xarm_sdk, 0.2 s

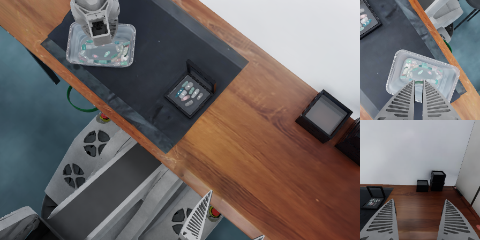R 364 -267 193, 93 -2 -37, -1 -100 2, 118. L 506 243 74, -3 2 -100, -82 58 4, 18. Camera 267 -212 1097, 19 17 -97, 65 -76 0
right.set_servo_cartesian([363.9, -267.1, 193.1, 177.1, -68.1, 2.1])
right.set_gripper_position(839)
left.set_servo_cartesian([506.1, 243.4, 73.9, 177.9, -0.3, -125.1])
left.set_gripper_position(130)

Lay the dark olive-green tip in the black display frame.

right.set_gripper_position(844)
left.set_servo_cartesian([509.2, 229.8, 80.9, 178.3, -0.2, -123.1])
left.set_gripper_position(132)
